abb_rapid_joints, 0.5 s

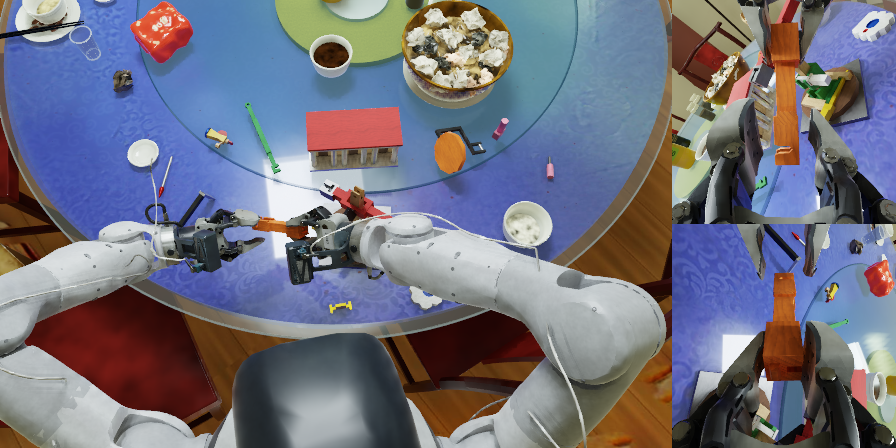R joints -124 75 121 -117 -9 0 -16, 404 66 212, 32 81 -49, 76 9 65, 26. L joints -37 -43 79 -105 40 9 63, 404 136 202, 21 -97 -8, -75 -11 -65, 38. Camera 58 -22 1139, 36 1 -93, 1 -100 -1
T_ROB_R: MoveAbsJ [-123.7,75.2,120.6,-117.2,-8.6,0.2,-16.2], vmax, fine, tool0;
T_ROB_R: g_MoveTo 25.7;
T_ROB_L: MoveAbsJ [-37.4,-42.7,78.5,-105.2,39.8,8.6,62.7], vmax, fine, tool0;
T_ROB_L: g_MoveTo 37.9;

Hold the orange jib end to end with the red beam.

T_ROB_R: MoveAbsJ [-123.8,75.9,120.2,-117.4,-10.5,1.7,-16.6], vmax, fine, tool0;
T_ROB_R: g_MoveTo 0.0;
T_ROB_L: MoveAbsJ [-32.2,-43.3,75.6,-103.0,39.5,11.7,64.5], vmax, fine, tool0;
T_ROB_L: g_MoveTo 39.3;
